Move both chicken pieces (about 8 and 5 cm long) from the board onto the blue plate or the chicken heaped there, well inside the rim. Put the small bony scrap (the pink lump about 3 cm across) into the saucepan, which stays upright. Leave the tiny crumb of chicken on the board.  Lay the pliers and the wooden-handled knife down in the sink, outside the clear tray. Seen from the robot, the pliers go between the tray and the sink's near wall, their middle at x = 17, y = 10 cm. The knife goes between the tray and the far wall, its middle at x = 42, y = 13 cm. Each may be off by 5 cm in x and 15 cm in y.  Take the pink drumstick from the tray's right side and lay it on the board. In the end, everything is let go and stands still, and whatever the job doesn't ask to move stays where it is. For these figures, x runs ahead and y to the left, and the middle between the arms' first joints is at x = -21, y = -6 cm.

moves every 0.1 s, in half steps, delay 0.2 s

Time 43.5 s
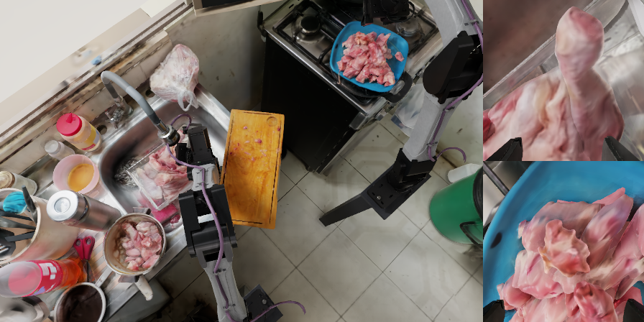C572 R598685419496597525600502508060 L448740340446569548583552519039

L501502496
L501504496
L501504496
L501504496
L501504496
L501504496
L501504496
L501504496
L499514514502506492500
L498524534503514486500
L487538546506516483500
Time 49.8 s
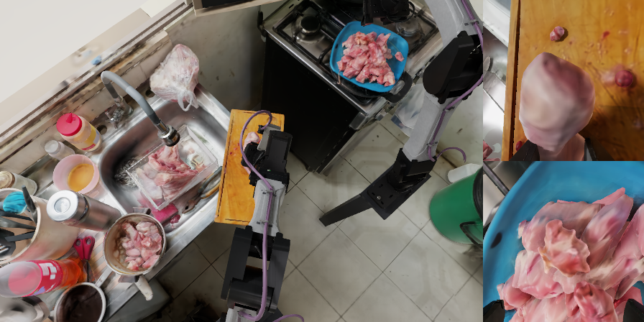C572 R598685419496597525600502508060 L507717332471572563590543491021

L508500485
L510498486
L510498486
L510498486
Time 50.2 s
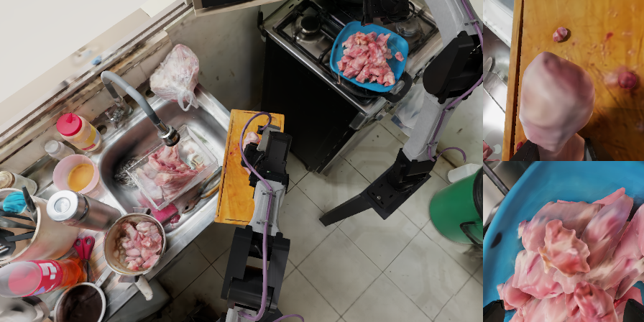C572 R598685419496597525600502508060 L506717332471571564590544493021

L510498486
L510500486
L509500488
L508500492
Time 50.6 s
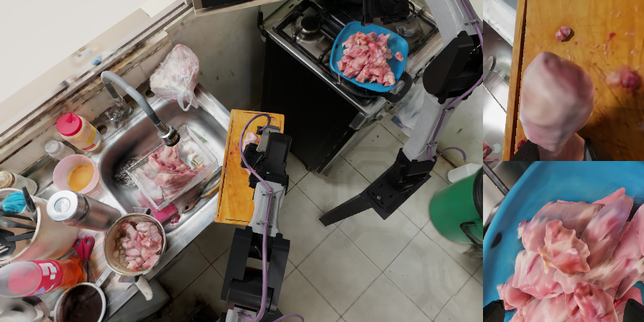C572 R598685419496597525600502508060 L506717332471571564590543495021

L505500495
hold
hold
hold
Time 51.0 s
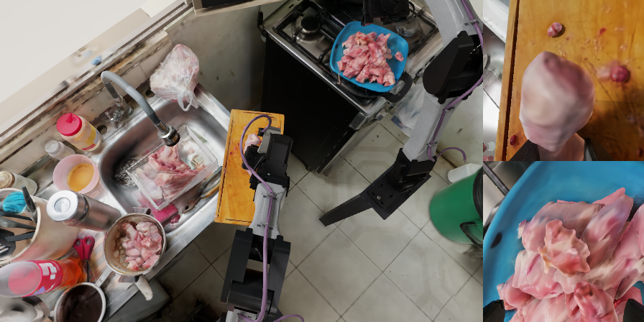C572 R598685419496597525600502508060 L507717331472572564591541493021

hold
hold
hold
hold
